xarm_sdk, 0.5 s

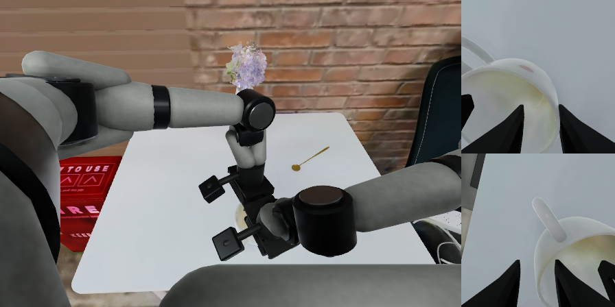R 270 -1 70, 13 8 -99, 89 42 15, 31. L 351 26 67, -16 2 -99, 90 40 -14, 31. Base. Camera 63 63 545, 69 1 -72, 0 -100 -1
right.set_servo_cartesian([270.5, -1.4, 69.5, 171.3, -1.2, 115.5])
right.set_gripper_position(296)
left.set_servo_cartesian([351.4, 25.9, 67.4, -171.7, -4.7, 113.3])
left.set_gripper_position(295)
base.move(0.0, 0.0, 0.0)

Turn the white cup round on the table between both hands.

right.set_servo_cartesian([274.6, -11.3, 69.4, 171.3, -1.3, 132.8])
right.set_gripper_position(303)
left.set_servo_cartesian([344.7, 34.5, 66.9, -171.4, -4.6, 130.6])
left.set_gripper_position(305)
base.move(0.0, -0.1, 0.0)
